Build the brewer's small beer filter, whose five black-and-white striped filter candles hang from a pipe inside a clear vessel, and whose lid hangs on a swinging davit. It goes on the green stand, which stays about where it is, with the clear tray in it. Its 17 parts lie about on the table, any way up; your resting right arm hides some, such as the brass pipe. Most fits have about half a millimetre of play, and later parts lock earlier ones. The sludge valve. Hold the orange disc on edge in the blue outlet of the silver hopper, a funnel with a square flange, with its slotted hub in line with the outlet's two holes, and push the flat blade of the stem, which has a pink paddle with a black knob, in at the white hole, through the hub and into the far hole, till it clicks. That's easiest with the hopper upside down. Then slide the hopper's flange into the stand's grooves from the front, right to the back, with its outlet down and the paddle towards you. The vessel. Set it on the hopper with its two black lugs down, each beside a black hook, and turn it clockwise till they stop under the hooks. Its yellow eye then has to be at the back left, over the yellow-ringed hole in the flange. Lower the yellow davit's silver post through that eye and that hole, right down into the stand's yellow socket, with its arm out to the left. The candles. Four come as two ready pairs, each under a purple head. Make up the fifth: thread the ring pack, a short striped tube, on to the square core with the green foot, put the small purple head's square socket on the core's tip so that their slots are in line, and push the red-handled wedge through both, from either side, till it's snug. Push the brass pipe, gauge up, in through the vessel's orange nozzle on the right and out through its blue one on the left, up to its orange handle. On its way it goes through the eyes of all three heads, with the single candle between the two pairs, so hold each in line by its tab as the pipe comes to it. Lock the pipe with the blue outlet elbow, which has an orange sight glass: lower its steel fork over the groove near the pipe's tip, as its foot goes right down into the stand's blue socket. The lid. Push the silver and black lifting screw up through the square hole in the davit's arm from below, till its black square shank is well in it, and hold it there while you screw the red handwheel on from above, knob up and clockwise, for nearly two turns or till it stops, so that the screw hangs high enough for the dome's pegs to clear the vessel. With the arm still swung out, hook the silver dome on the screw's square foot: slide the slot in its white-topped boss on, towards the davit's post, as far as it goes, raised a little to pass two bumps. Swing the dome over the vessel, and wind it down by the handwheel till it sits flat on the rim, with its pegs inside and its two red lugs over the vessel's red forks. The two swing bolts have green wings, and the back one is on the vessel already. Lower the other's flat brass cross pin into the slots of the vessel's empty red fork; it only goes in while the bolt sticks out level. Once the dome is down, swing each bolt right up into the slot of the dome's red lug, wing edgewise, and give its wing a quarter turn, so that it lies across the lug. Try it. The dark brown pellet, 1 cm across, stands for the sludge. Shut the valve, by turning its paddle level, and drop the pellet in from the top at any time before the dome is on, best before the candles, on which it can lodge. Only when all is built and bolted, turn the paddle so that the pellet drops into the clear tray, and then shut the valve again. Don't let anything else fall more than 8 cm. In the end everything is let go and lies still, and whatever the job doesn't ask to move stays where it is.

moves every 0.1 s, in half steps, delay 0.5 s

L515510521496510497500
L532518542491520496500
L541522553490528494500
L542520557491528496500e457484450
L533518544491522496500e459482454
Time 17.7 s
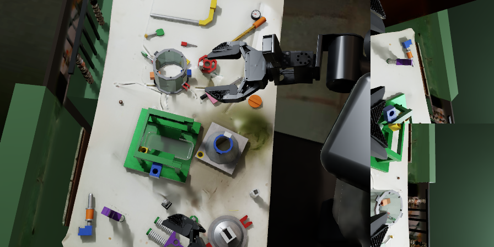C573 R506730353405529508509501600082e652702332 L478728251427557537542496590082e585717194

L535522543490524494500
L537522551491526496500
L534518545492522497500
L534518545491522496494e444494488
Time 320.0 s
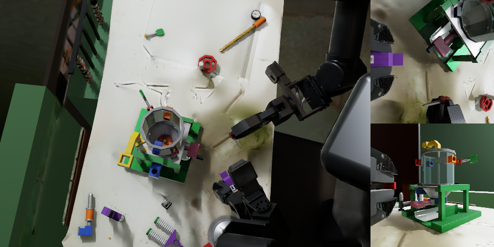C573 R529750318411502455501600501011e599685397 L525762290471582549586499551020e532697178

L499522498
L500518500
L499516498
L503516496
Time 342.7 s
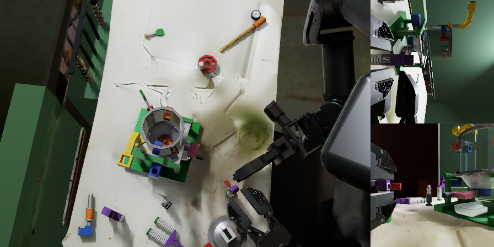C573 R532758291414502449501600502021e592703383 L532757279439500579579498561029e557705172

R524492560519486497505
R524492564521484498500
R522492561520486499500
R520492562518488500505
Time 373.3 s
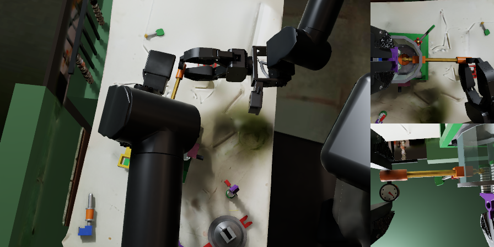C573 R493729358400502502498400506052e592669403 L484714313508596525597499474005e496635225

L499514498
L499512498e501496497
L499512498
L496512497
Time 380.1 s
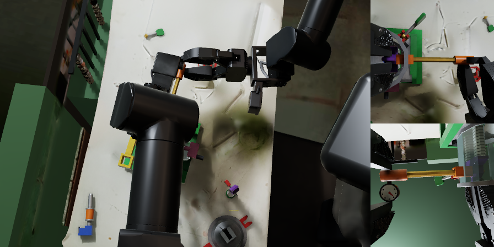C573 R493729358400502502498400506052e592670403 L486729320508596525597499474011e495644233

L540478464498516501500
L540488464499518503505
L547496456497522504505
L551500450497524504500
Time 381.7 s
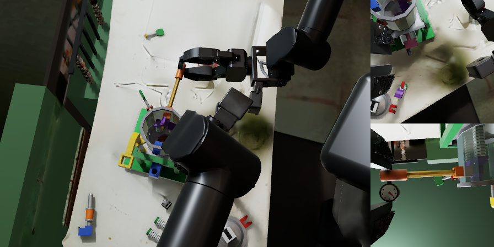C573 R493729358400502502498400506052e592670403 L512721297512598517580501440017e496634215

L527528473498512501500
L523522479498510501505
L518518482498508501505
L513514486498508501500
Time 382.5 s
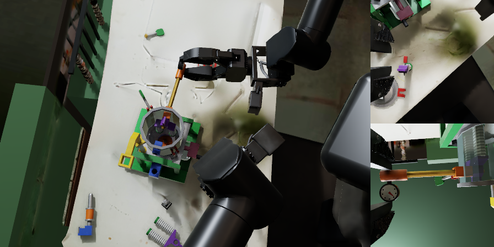C573 R493729358400502502498400506052e592670403 L525733284513599511566500425023e496637210

L508506494500504500500
L507508492
L504506495
hold
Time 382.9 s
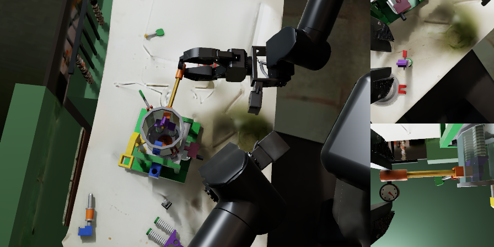C573 R493729358400502502498400506052e592670403 L527736282513599510563500422025e496638209

hold
hold
hold
hold
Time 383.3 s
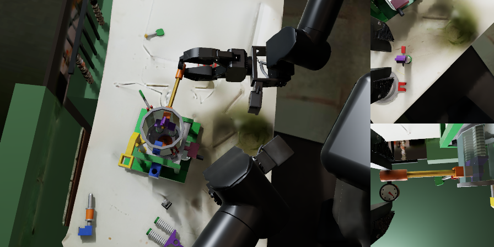C573 R493729358400502502498400506052e592670403 L529737280513599509561500421025e496639209

hold
L502520504501502502500
L503538505
L505540502
L504532503
L504520503
L504516503500502500494
L501516502500502500494
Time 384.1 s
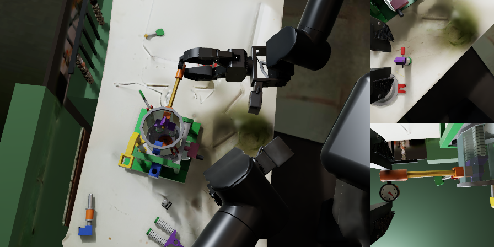C573 R493729358400502502498400506052e592670403 L529740281512599510561501421025e496640210

L503516501500500500495
L503514501
L503514501
L501514502
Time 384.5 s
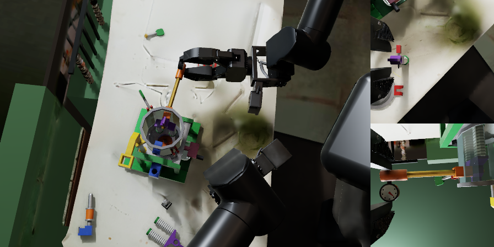C573 R493729358400502502498400506052e592670403 L530745281512599510560501420025e495644212

L501514502
L500508500
hold
hold
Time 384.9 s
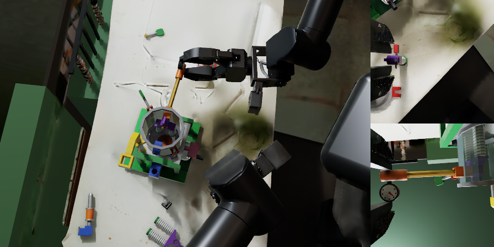C573 R493729358400502502498400506052e592670403 L530748282512599510560501420020e495646212

hold
L499500503500502500480
L501500502500502500480
L500500500498500501487
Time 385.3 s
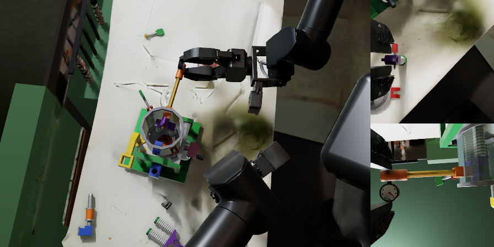C573 R493729358400502502498400506052e592670403 L530750282512599510560501420020e495647213

hold
hold
hold
hold
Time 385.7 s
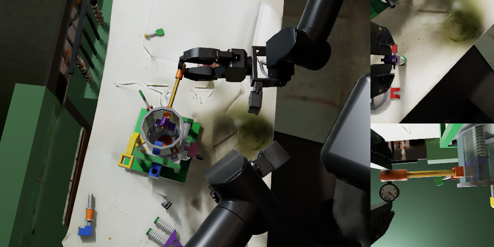C573 R493729358400502502498400506052e592670403 L530750282512599510560501420009e495647213

hold
hold
hold
L498468501
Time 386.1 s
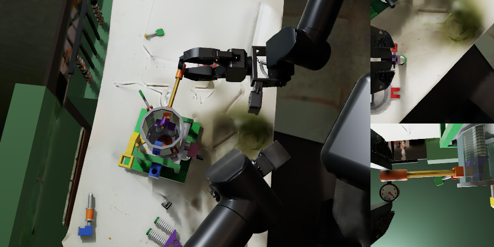C573 R493729358400502502498400506052e592670403 L530750282512599510560501420005e495647214

L496436502
L483408515503494501496
L471400522503490501496
L463396528503488501496
L459396530503486501496
L459398530504486503496e510460493
L461398529504486503496e512460496
L464398530503486501496
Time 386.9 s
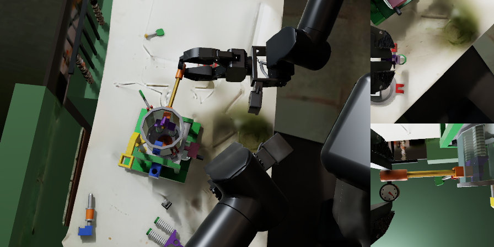C573 R493729358400502502498400506052e592670403 L529737283512599509562499422005e495640212

L461398529503486501496
L461400529503486501496
L461400529501484502496
L449410537501480502496
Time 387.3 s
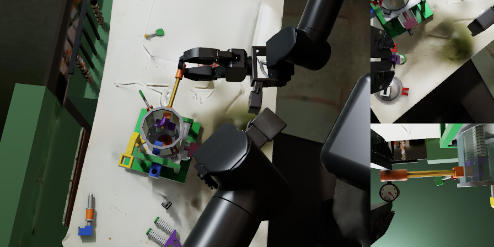C573 R493729358400502502498400506052e592670403 L521717287511599510570499428005e497630211

L439422544502476504496
L437462543501476502496
L440496542501476502496
L446512534500478500496
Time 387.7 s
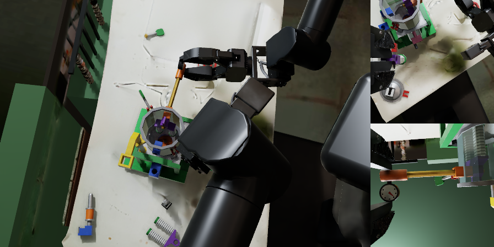C573 R493729358400502502498400506052e592670403 L515700292511599511576499435005e500622211

L452524533499482498496e498504537
L455532530500482500496e499506534
L464532523500484500496
L473524518499488498496
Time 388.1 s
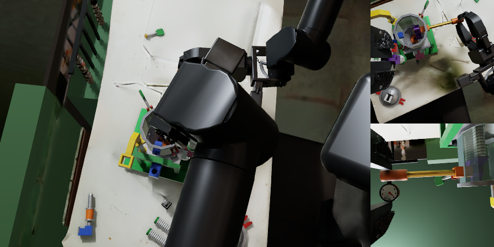C573 R493729358400502502498400506052e592670403 L503685300508599514586500449005e503614217

L481522516499492498496
L482516514500494500496
L485514510500494500496e504494512
L487510509e505490511
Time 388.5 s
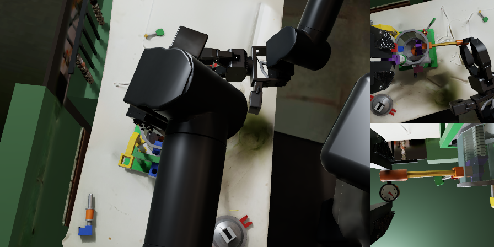C573 R493729358400502502498400506052e592670403 L491691307505599515593501464005e502616226

L490506507500496500496
L490506507
L493506508502498499496
L493506508500498500496
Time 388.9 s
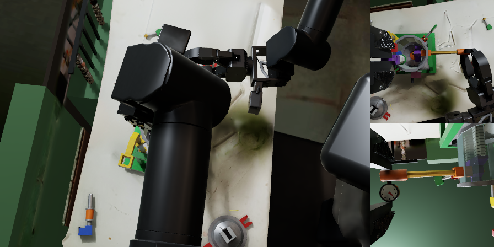C573 R493729358400502502498400506052e592670403 L487695310505599515595500470005e501619230

L493506508500496500496e505492509
L497504504e505490504
hold
hold
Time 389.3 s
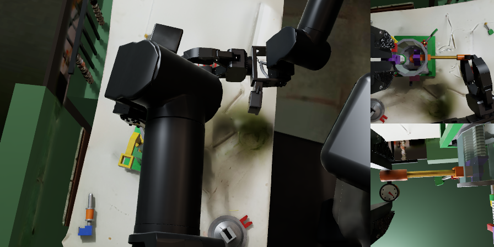C573 R493729358400502502498400506052e592670403 L485697312505599515596500473005e501618232

hold
hold
hold
hold
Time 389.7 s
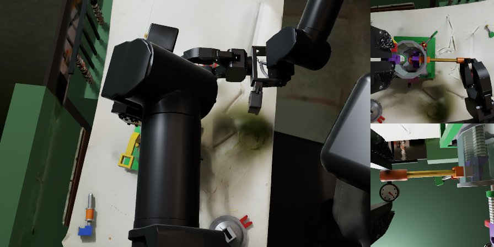C573 R493729358400502502498400506052e592670403 L484698312504599515597499475005e501618233

hold
L500504500
L498510501
L500514500
L499516498499498498496
L500510500
L497510499
L500512500
L500516500
L503516501
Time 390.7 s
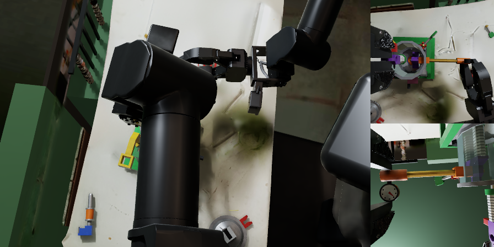C573 R493729358400502502498400506052e592670403 L484700313504599515597500475005e501619233

L503510501e501496502
L502510499e503496501
L497510499
L500514500
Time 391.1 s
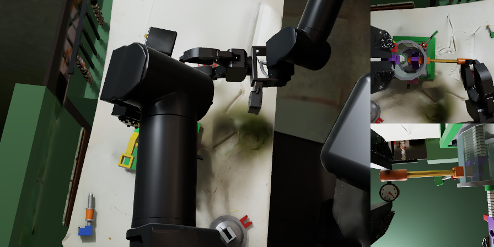C573 R493729358400502502498400506052e592670403 L483702313505599515597499475005e501620234

L503516501
L503512501
L502510499
L500512500
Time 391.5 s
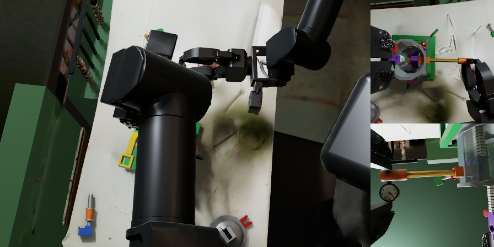C573 R493729358400502502498400506052e592670403 L484703313505599515597499475005e501620234

L500516500
L500516500
L500510500
L502510499
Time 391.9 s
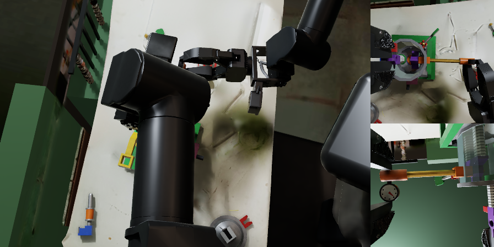C573 R493729358400502502498400506052e592670403 L483706313505599515597499476005e500622234

L500512500
L502514499
L500516500
L500510500
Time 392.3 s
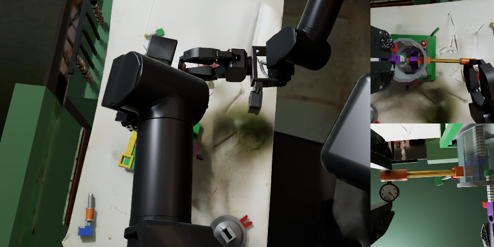C573 R493729358400502502498400506052e592670403 L483708313505599515597499475005e500623234

L500510500
L500512500
L500516500
L500516500
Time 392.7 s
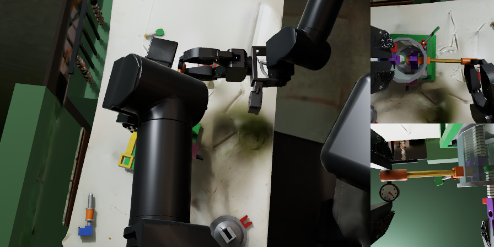C573 R493729358400502502498400506052e592670403 L483710313505599515597499475005e499624234

L500510500
L500510500
L500512500
L500516500
